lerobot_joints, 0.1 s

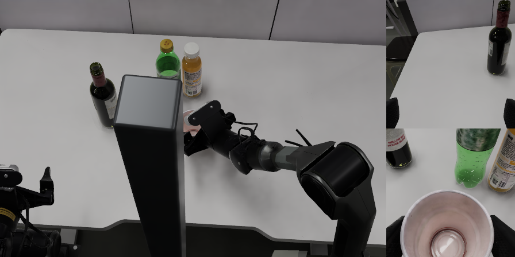R joints 45 107 -47 3 -19 -4, 331 13 113, 59 58 -57, 70 -71 0, 73. L joints -1 1 -28 9 60 0, 114 335 265, 86 14 -49, 8 -99 -15, 99. Camera -232 -30 1122, 48 4 -88, 8 -100 0
{"right_j1.pos": 44.8, "right_j2.pos": 107.2, "right_j3.pos": -47.2, "right_j4.pos": 2.8, "right_j5.pos": -19.1, "right_j6.pos": -4.1, "right_grip.pos": 74, "left_j1.pos": -1.2, "left_j2.pos": 0.9, "left_j3.pos": -28.5, "left_j4.pos": 9.3, "left_j5.pos": 60.4, "left_j6.pos": -0.3, "left_grip.pos": 100}

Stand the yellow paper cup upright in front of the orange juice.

{"right_j1.pos": 44.7, "right_j2.pos": 108.1, "right_j3.pos": -46.8, "right_j4.pos": 2.7, "right_j5.pos": -20.3, "right_j6.pos": -4.0, "right_grip.pos": 72, "left_j1.pos": -1.2, "left_j2.pos": 0.9, "left_j3.pos": -28.5, "left_j4.pos": 9.3, "left_j5.pos": 60.4, "left_j6.pos": -0.3, "left_grip.pos": 100}
